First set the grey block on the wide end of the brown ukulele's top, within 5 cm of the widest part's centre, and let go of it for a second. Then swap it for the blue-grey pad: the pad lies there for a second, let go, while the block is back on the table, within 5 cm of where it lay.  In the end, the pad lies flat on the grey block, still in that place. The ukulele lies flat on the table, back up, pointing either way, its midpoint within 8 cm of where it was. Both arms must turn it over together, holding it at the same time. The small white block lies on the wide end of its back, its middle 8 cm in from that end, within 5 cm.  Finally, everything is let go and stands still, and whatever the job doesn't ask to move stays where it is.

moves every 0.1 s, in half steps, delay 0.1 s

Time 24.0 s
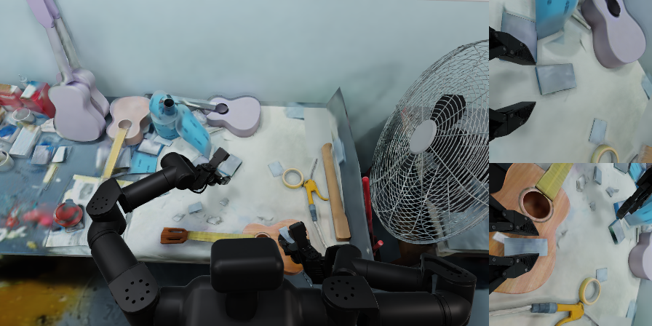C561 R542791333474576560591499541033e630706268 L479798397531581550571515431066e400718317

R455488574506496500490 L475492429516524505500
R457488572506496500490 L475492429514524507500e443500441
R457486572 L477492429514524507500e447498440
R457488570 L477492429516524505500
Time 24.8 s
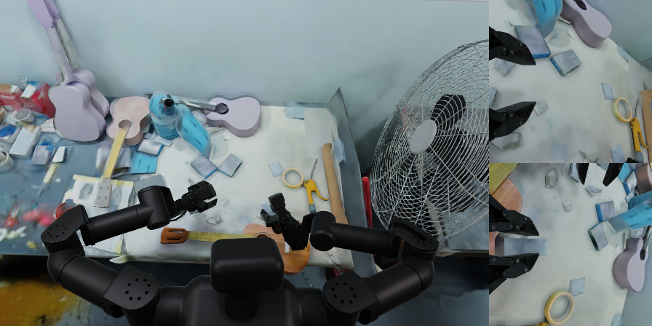C561 R526790358472575560590498544033e619716294 L469793372543571556542540418066e378713293

R457496566 L475492427514524505500
R455496568502498502490 L475494427514522505500
R457498566 L475496427514522507500
R457500568504498502490 L475496427514522507500
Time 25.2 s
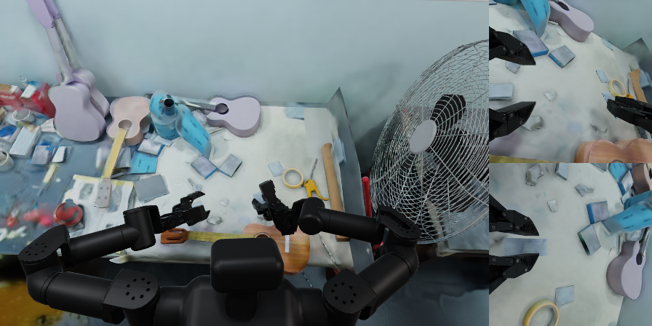C561 R518792370471575559589499545033e611720303 L464790359549566557525552418066e372708278

R457502568 L473494427514522505500
R457504566504496500490 L473494427512522505500
R457502566e452520534 L471496429512522507500
R459502566e451520532 L473496431514522507500
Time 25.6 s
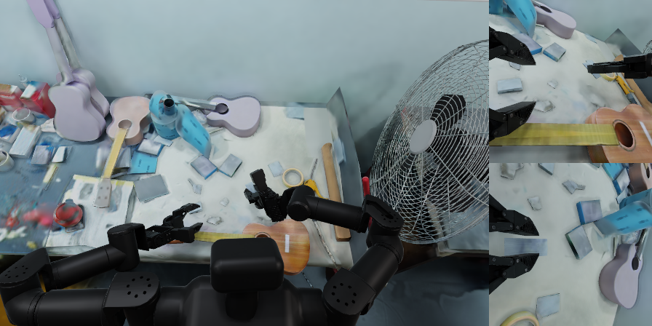C561 R510794383470575559588498547033e602722311 L459787345556561556510562422066e369701262

R457504566502498504490 L473496429514522507500
R457506564 L471498431512522507500
R459502568 L474516445510516506500e503466478
R457502566502498500490 L480532457506510504500e500482502
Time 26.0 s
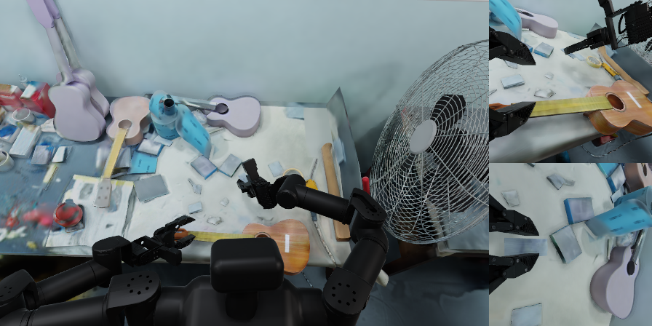C561 R502797395468574559588500548033e592724318 L454786334562557553496571429066e369696253

R457502566 L492552464500506502500
R459504566502498500490 L495562474
R457504564e435508523 L499550480
R463504560502498500490e437506519 L499534486
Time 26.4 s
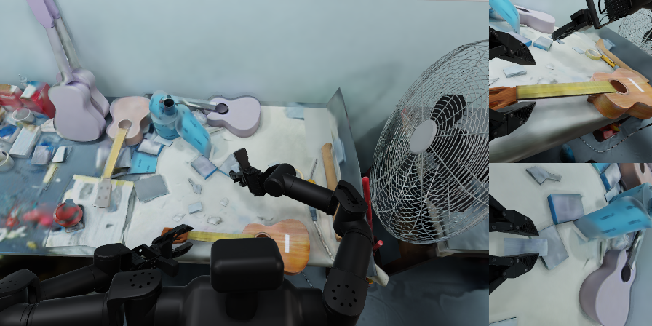C561 R494799407467575558587499550033e580724323 L454795329563558552493571430066e369696255

R474500539 L498518492
R480504533 L498510494
R480506533 L498504496
R479508531 L498502496
